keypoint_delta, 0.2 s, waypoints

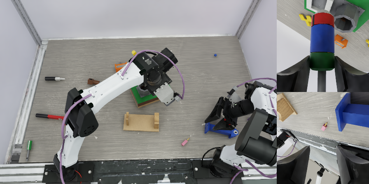R 297 858 354, -58 81 9, 72 55 -43, 47. L 46 760 528, 16 90 40, -78 36 -51, 41. Camera 959, -1 86 51, 100 1 0

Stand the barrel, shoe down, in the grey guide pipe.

R505498498522518509503499485 L505485504453479534448506510
